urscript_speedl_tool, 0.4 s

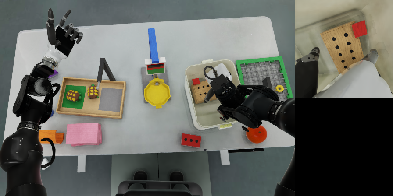R 217 860 295, 12 99 -5, 12 3 99, 91, tips 59 64 226, 67 179 212, 11 109 168, -6 123 161, -22 138 155. L -290 634 482, 52 -60 61, 15 77 63, 94, tips -70 60 227, -75 178 213, -16 105 170, 1 120 164, 17 134 159. Camera 869, -5 96 29, 100 5 0

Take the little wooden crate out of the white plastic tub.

speedl(in_tool([0.001, 0.002, 0.025, 0.00, 0.00, 0.00]), a=5) # right
rq_move(2) # right
set_thumb([0.000, 0.000, 0.000]) # right
set_index([0.000, 0.000, 0.000]) # right
set_middle([0.000, 0.000, 0.000]) # right
set_ring([0.000, 0.000, 0.000]) # right
set_little([0.000, 0.000, 0.000]) # right
speedl(in_tool([0.000, 0.000, 0.000, 0.00, 0.00, 0.00]), a=5) # left
rq_move(0) # left
set_thumb([0.000, 0.000, 0.000]) # left
set_index([0.000, 0.000, 0.000]) # left
set_middle([0.000, 0.000, 0.000]) # left
set_ring([0.000, 0.000, 0.000]) # left
set_little([0.000, 0.000, 0.000]) # left
